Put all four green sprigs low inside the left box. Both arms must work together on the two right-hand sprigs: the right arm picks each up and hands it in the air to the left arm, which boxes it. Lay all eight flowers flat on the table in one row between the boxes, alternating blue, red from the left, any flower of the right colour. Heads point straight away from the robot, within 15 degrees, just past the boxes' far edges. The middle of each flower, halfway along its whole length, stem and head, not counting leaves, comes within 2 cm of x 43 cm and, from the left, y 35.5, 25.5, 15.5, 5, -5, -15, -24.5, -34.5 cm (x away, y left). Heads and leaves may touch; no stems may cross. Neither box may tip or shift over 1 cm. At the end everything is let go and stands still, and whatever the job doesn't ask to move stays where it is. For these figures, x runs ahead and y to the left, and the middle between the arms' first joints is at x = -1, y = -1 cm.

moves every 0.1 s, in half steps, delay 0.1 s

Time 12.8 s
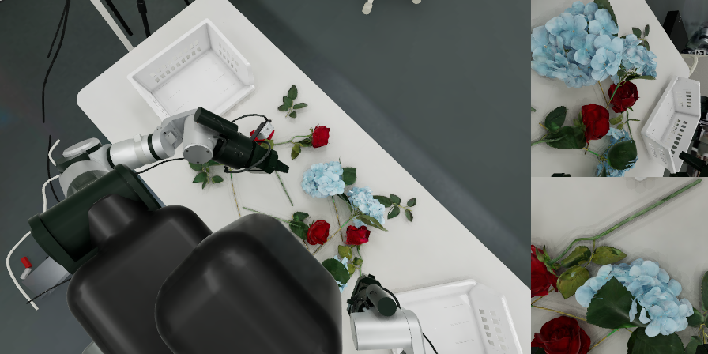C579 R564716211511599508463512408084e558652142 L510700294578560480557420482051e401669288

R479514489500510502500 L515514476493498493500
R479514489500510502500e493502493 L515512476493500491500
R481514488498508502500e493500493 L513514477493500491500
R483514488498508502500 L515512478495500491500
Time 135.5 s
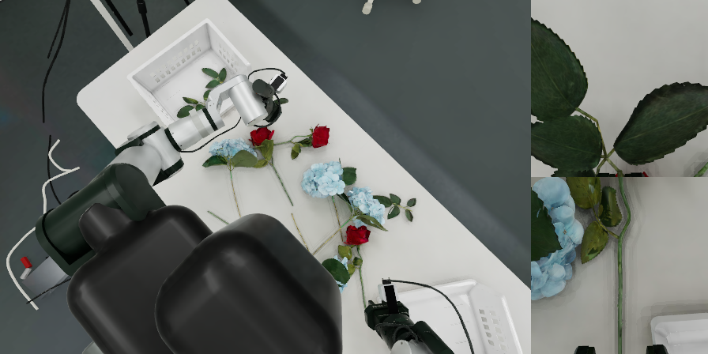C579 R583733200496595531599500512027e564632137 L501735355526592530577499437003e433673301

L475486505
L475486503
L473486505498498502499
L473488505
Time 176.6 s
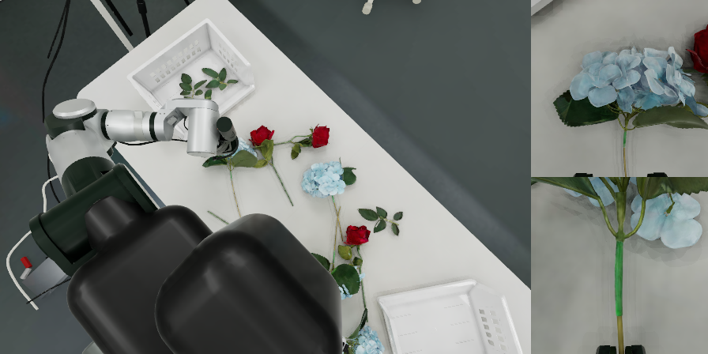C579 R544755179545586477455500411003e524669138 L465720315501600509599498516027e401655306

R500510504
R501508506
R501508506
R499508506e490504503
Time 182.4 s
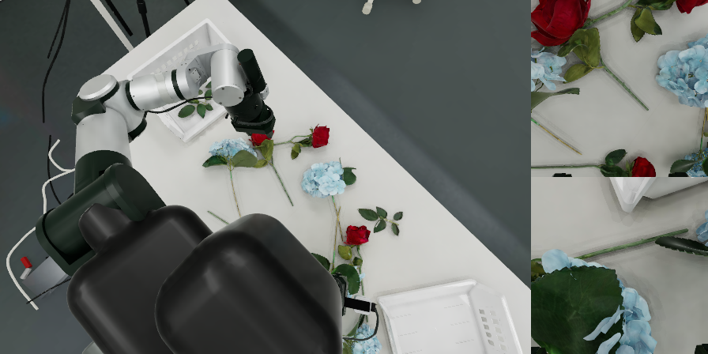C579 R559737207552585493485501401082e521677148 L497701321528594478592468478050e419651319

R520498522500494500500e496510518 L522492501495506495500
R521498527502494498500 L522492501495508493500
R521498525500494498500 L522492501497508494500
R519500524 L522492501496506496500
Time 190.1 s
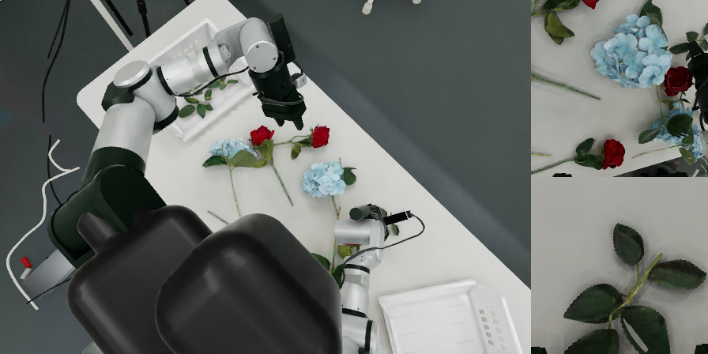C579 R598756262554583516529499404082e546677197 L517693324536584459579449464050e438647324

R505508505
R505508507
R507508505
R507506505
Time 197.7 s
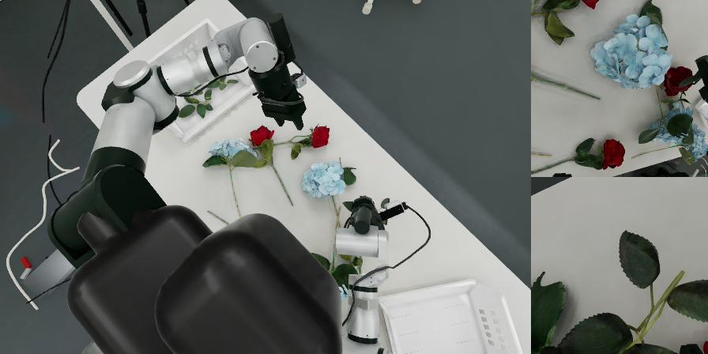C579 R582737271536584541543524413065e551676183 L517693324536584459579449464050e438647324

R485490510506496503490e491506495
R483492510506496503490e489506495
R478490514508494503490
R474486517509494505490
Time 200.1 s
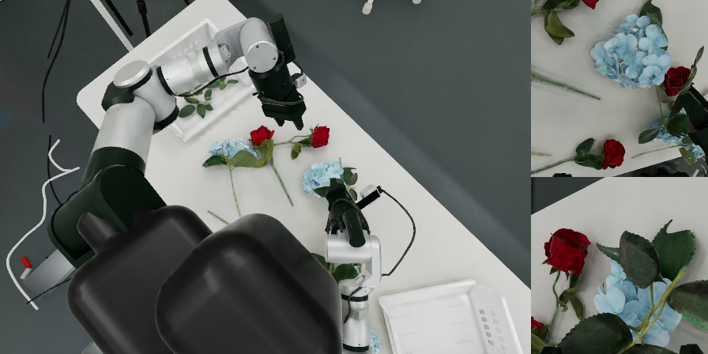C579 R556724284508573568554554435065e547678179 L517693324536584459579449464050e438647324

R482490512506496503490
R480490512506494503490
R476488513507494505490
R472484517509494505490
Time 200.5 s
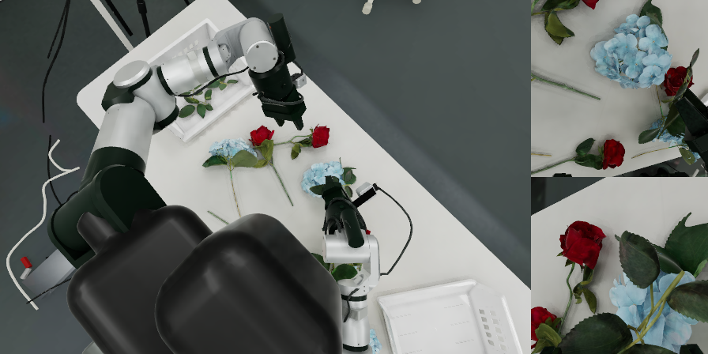C579 R552722286504571570555557439065e547678179 L517693324536584459579449464050e438647324

R472484517509492505490
R470486517509492505490
R474486515507494505490
R472484515507494505490
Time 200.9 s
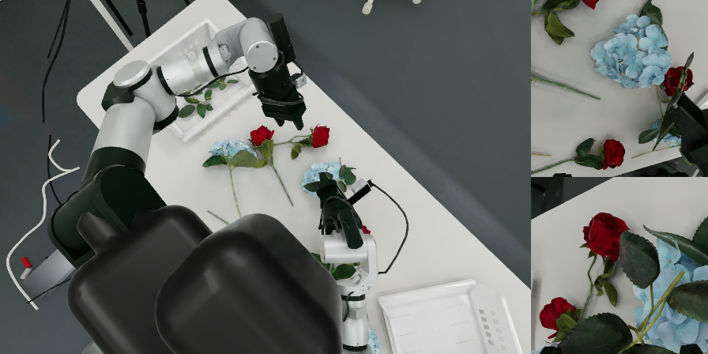C579 R547720289498567574555562445065e547678179 L517693324536584459579449464050e438647324

R480488512508496503490
R480488514508494503490
R476486515507494505490
R474486515507494505490e489506507
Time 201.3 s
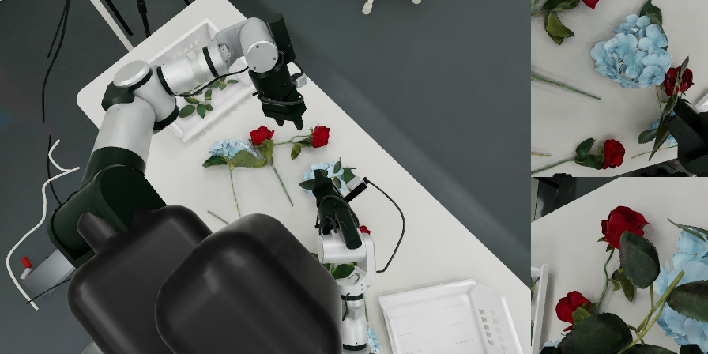C579 R543718291494564577555566449065e546678179 L517693324536584459579449464050e438647324

R474484517509492505490e489506507
R474484517509494507490
R476486515507496507490
R474484515507494505490
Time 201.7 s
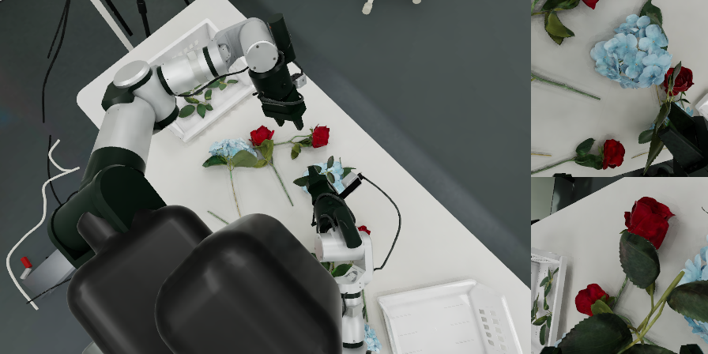C579 R538716293488560579555571455065e545679180 L517693324536584459579449464050e438647324

R483490510506496503490
R482488512506496503490
R476486515507494505490
R472484517509492505490
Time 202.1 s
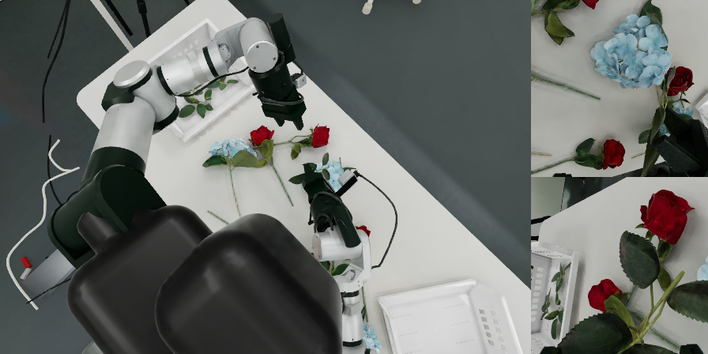C579 R534714295484557581554574459065e545679181 L517693324536584459579449464050e438647324

R474484515509494505490
R474484515507494505490
R472484517507492505490
R472484517509492505490
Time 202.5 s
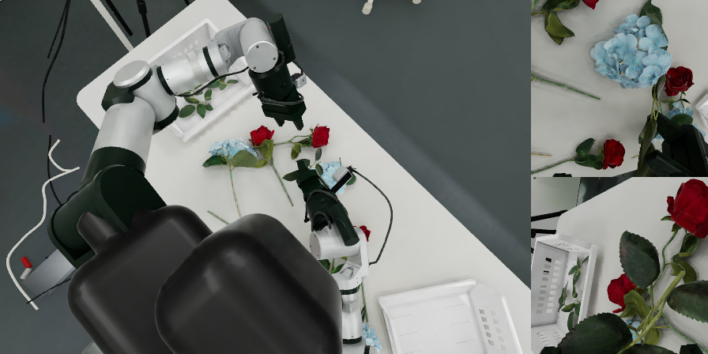C579 R529711298478552583553577466065e545679182 L517693324536584459579449464050e438647324

R482490512506496503490
R483490510506496503490
R478486514508496503490
R478486514507496505490
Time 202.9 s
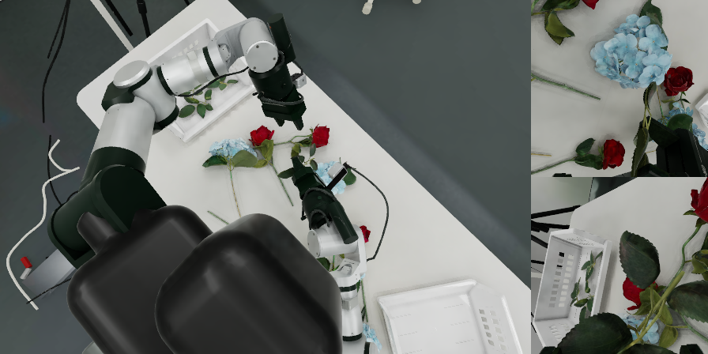C579 R525709300474548584552580471065e545679184 L517693324536584459579449464050e438647324

R478486514507494505490
R480488512506494503490
R483490510506496503490e491504507
R485490510506496503490e491504507
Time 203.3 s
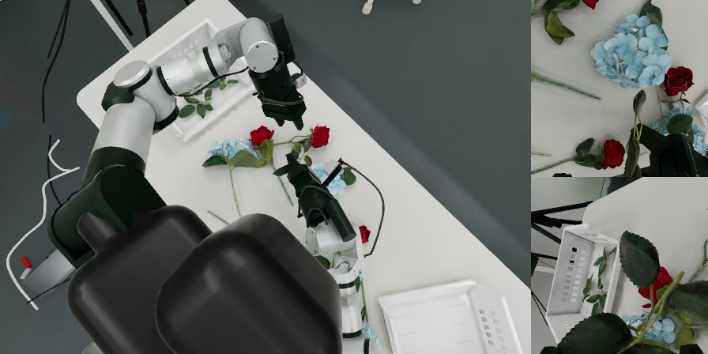C579 R521707302469544585551582476065e545679185 L517693324536584459579449464050e438647324

R489490509505498505490
R491492509
R489492509504498502490
R489492507
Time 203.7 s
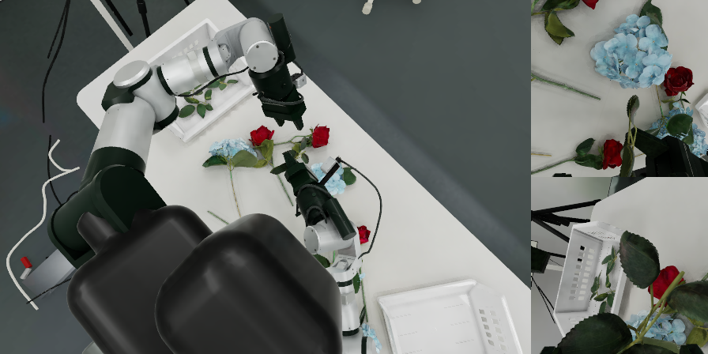C579 R519706303467541585550584479065e544679186 L517693324536584459579449464050e438647324

R491492507504498500490
R491492507
R489492507504498502490
R491494505
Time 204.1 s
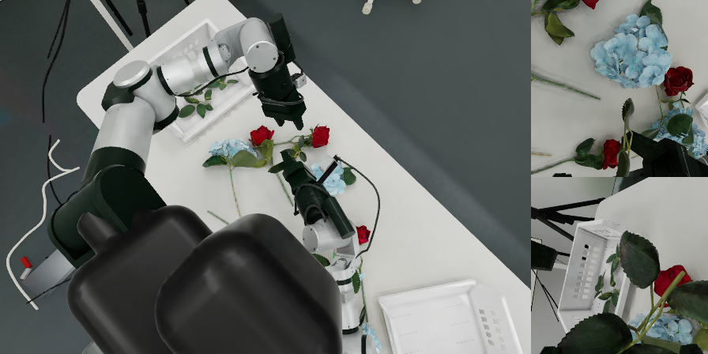C579 R518705304466540585549585480065e544679187 L517693324536584459579449464050e438647324

R493494505504498500490
R493494507
R491494507502498502490
R491494505
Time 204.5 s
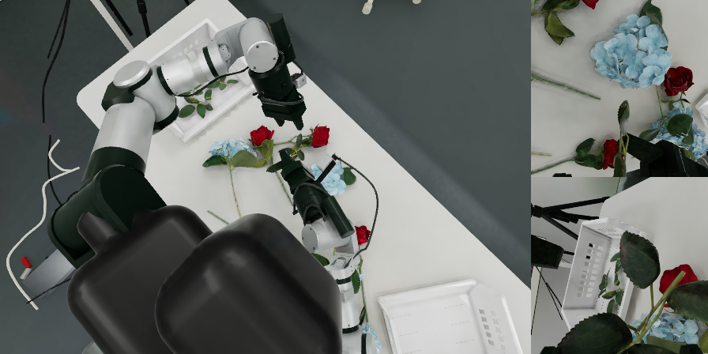C579 R516705304464538585548586482065e544679187 L517693324536584459579449464050e438647324

R493492505504498500490
R493492505
R493494507504498502490
R493494505
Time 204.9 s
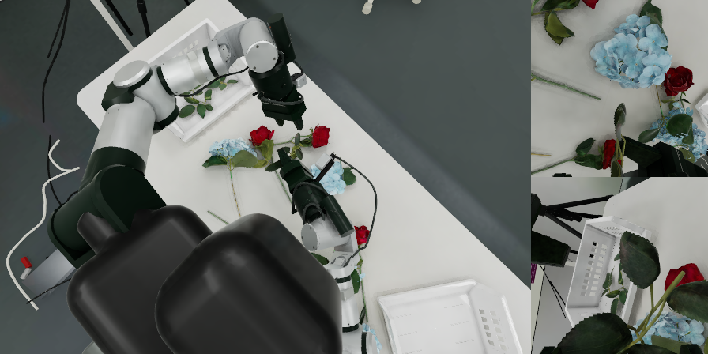C579 R515704305463537585548586484065e545679188 L517693324536584459579449464050e438647324

R493494505
R496496504
R496496504
R498498502
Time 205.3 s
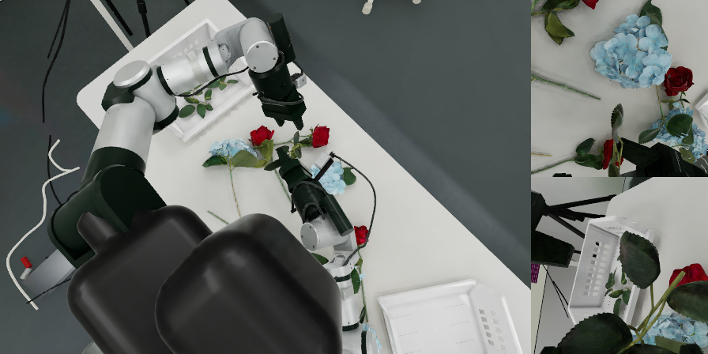C579 R514704305463536586548587484065e545679188 L517693324536584459579449464050e438647324

R498498502
hold
R498498502
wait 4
L504512496498502500500
L507522493
L509528489
L507522491
L505524491500502500500
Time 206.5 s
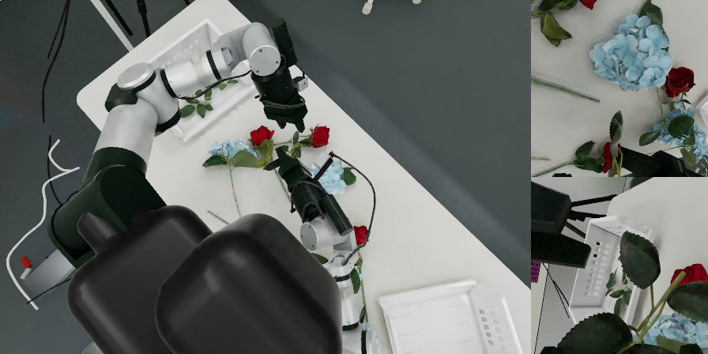C579 R514704306463536586548587485065e545679189 L518696323536584458578449464050e439649323

L505526491
L505526489
L505524491
L505522491498500498500
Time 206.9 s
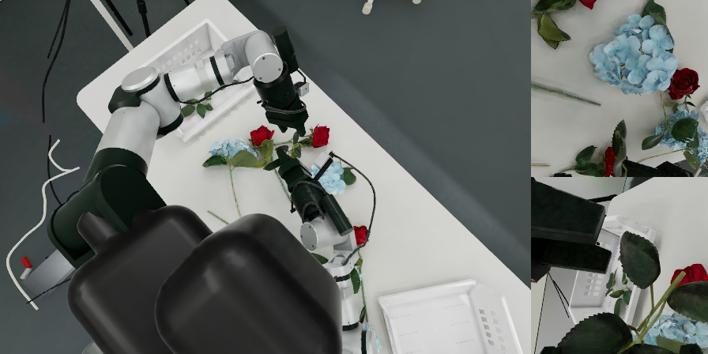C579 R514704306463536586548587485065e545679189 L520700322535584458578449463050e440650322

L503516492
L503514494
L505514493
L505516491
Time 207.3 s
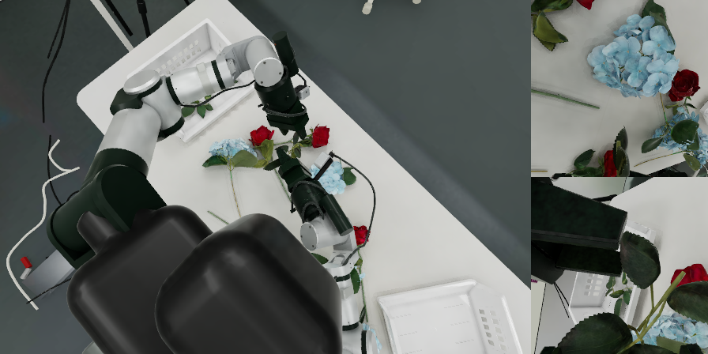C579 R514704306463536586548587485065e545679189 L521703321536583458577448464050e440652321

L503514492
L503514494
L503512494
L503512492
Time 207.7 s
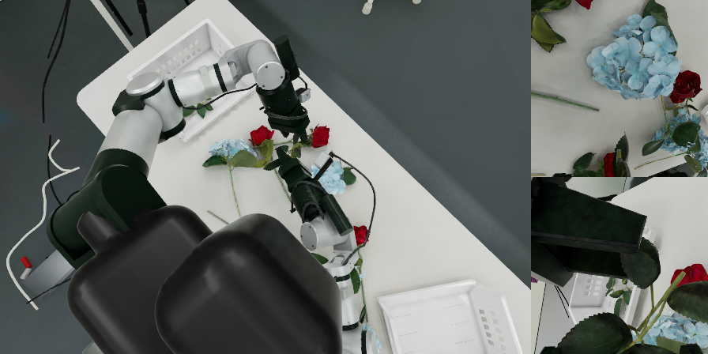C579 R514704306463536586548587485065e545679189 L521705320536583458577448464050e441653321

L503508494
L501508494
L503508494
L503510494
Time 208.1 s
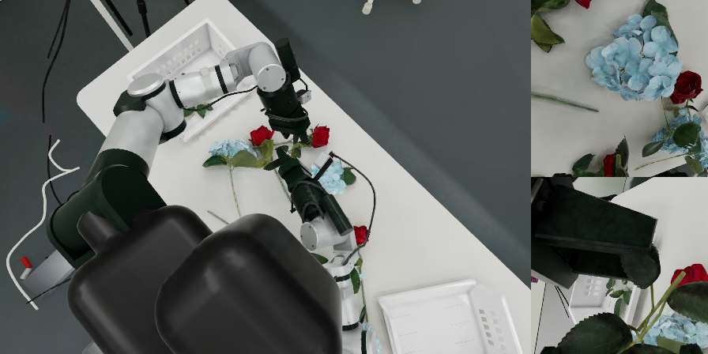C579 R514704306463536586548587485065e545679189 L522706319536583458577448464050e441653320

L503510494
L500508496
L501508494
L503508494
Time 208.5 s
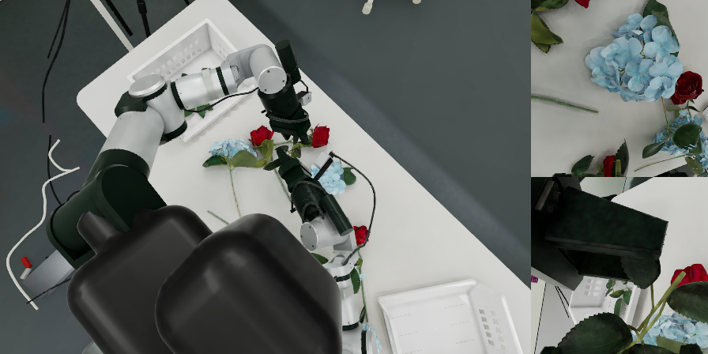C579 R514704306463536586548587485065e545679189 L522707319536583458577448464050e442654320

L503510494
L502508496
L503508494
L503508494
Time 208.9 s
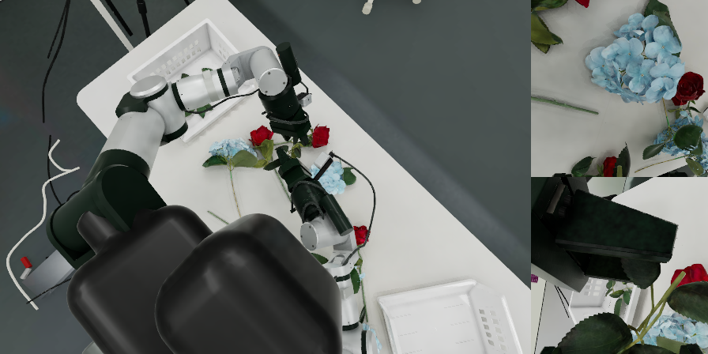C579 R514704306463536586548587485065e545679189 L523708318536583458577448464050e442655319

L503508494
L500506496
L500504496
L500504498
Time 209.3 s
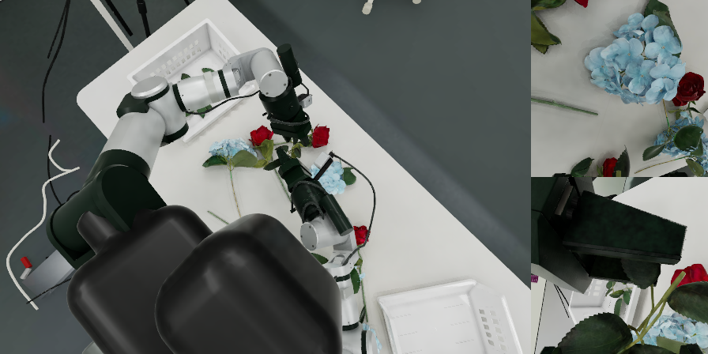C579 R514704306463536586548587485065e545679189 L523709318536583458577448464050e442655319

L500504498500502500460
L500502498500502500460
L500500498500500502464
L500500498500500500484
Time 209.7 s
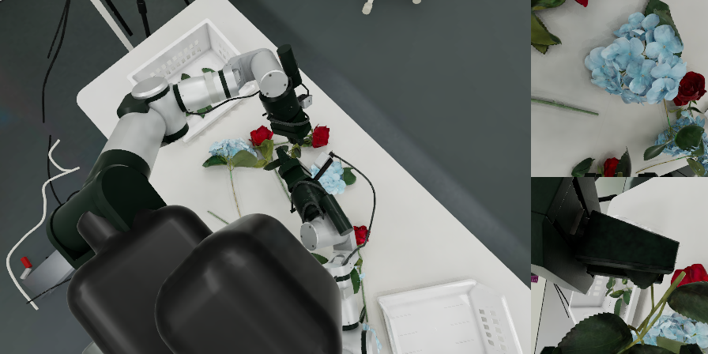C579 R514704306463536586548587485065e545679189 L523709318536583458577448463010e442655319

hold
hold
hold
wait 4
R500500500502500500519
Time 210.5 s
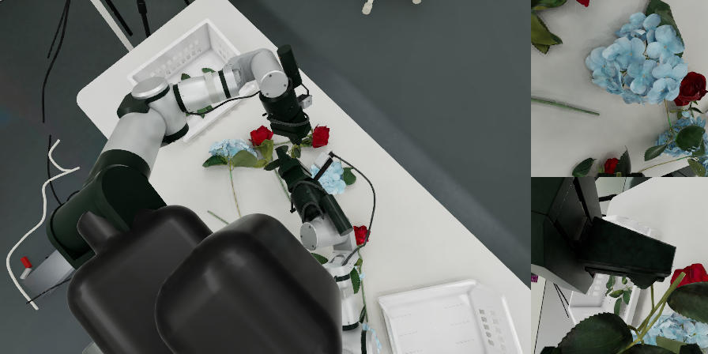C579 R514704306463536586548587485065e545679189 L523710318536583458577448463003e442655319

R500500500502500500519
R500500500500500500516
hold
hold
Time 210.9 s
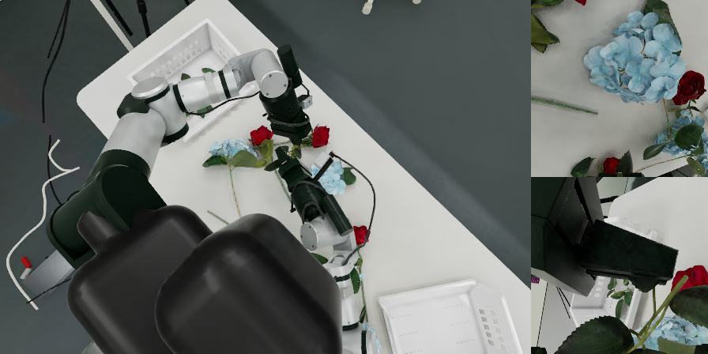C579 R514703306463535586547587485082e545679188 L523709317536583457577448463002e442655319

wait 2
R503496488
R509492479
R513492473
R513492473
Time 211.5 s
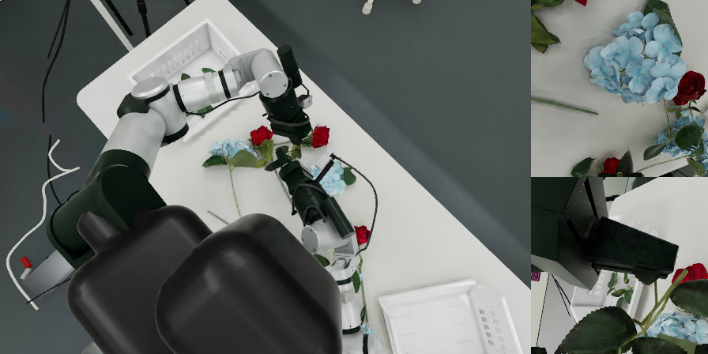C579 R515702303462535586548587486082e546678186 L523709317536583458577448463002e442655319

R510494481
R511498479498500500460
R513500475498498498460
R515502472496498498460
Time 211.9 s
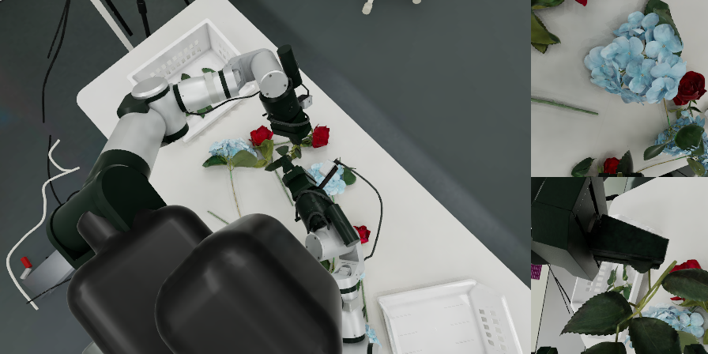C579 R517701299462536585549586486060e548677182 L523709317536583458577448463002e442655319

R517502474496498498476
R515500474498498498489
R515500472498498496500
R515500472
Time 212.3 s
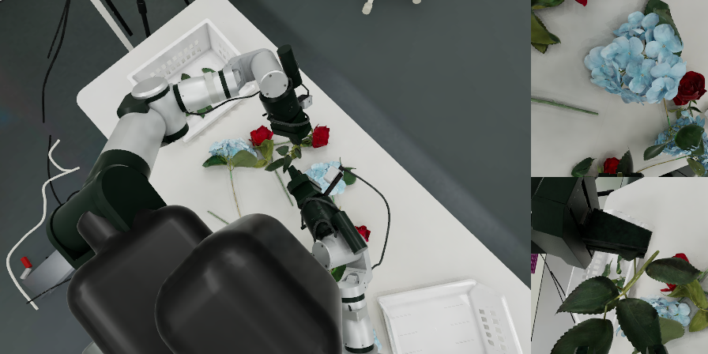C579 R520701294461538584551585485027e551675178 L523709317536583458577448463002e442655319

R515500478498500498500e500496480
R514504480496498496500e502496482
R515506478496496496500
R517510476497496494500
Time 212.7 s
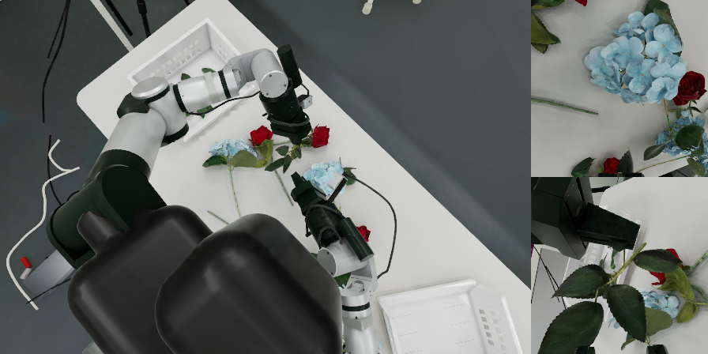C579 R523701289461540583554583485027e553674174 L523709317536583458577448463002e442655319

R519510476497498494500
R517510474495498493500
R517510474495496493500
R517508476497496494500
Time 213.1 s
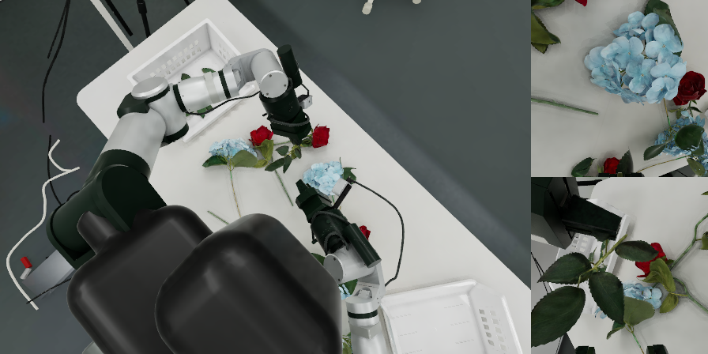C579 R526703284461544581558580484027e556671170 L523709317536583458577448463002e442655319

R517510476497496494500
R515510476495496493500 L498496504
R515510474495496493500 L493490507
R515508476497496494500 L491486509
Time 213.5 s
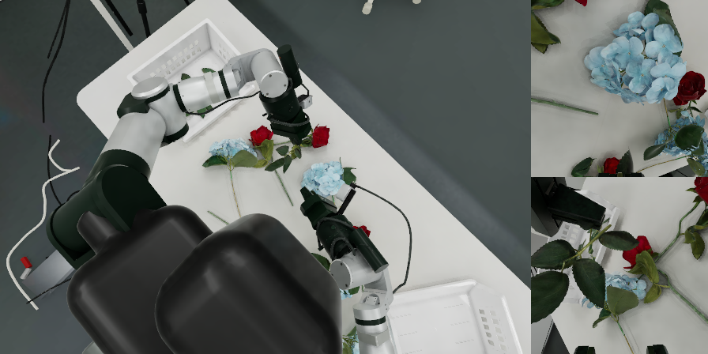C579 R529704280461549578563576484027e559668168 L523709318536583458577448463002e442655319

R517510474497496494500 L491486509
R517510474495496493500 L493488507502500502499
R517510476495498493500 L493488509
R517508476497496494500e502492484 L493486509
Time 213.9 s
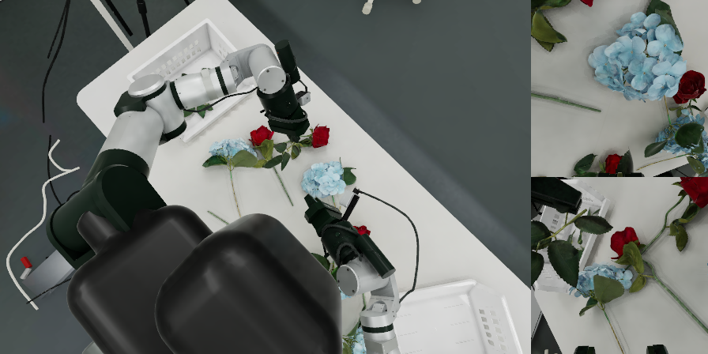C579 R533706274461553575568572484027e561664164 L521707319535584458578449463002e441653320

R517510476497496494500 L493484509
R517510476495498495500 L486490513504502502499
R517510474495496493500 L482498516508502503499
R517508474497496494500 L480502518510502503499
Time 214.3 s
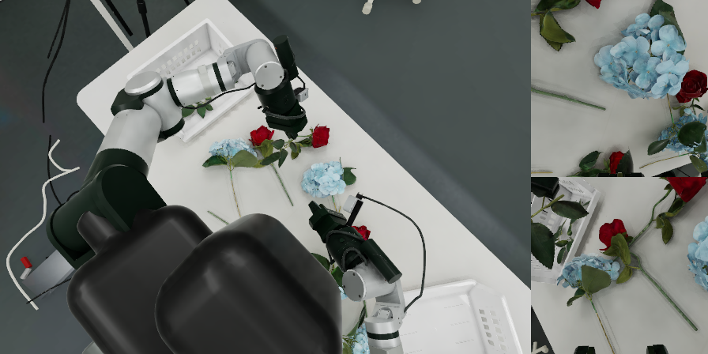C579 R536708270461556573571569485027e562662162 L519705321534585459578450462002e440652321

R517510474497498494500 L478504518509502505499
R515510476495496493500 L478504518507502505499
R517508476495496493500 L478504516507502505499
R517508476497496494500 L476506517509502505499
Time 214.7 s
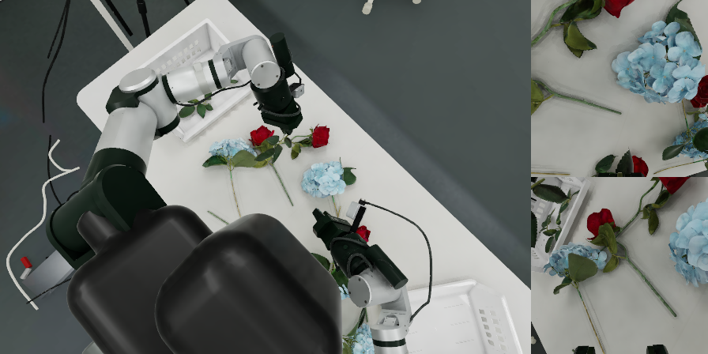C579 R539710265462560570575565485027e564659159 L515706325532588464579455458002e438651322

R517508476497496494500 L476504515509502505499
R515510474495498493500 L478506516507502507499
R517510474497498494500 L478508516507502507499
R517510474497496494500 L478508518509500505499
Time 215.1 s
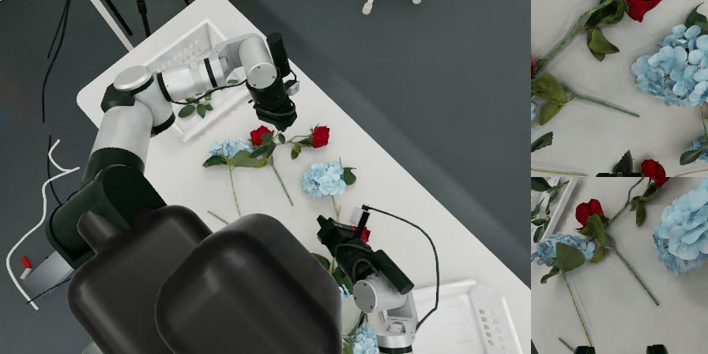C579 R542711260463564567579560486027e565656157 L511707328528591469580460455002e435650322

R517510476495496493500 L478506518509502505499
R519508476495496493500 L478508516509502505499
R517510474497496494500 L478508516509502505499
R517510474497498494500 L478508516509502505499
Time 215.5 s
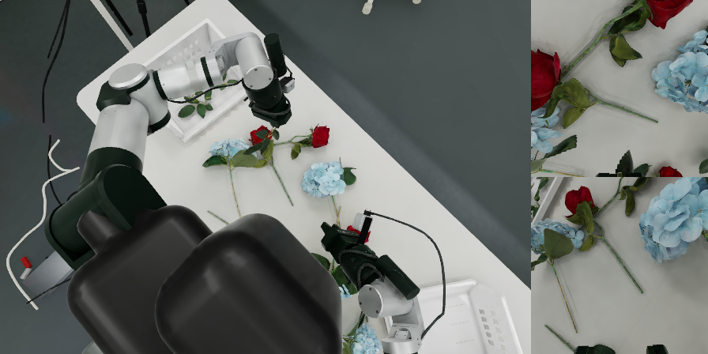C579 R545713256464567564582556487027e566653154 L507709331524594475581466451002e433648323

R517510476495498493500 L478508516507500505499
R517508478497496494500 L478508516507500505499
R517508476497496494500 L478508516509502505499
R517510474495498493500 L480506516509502505499
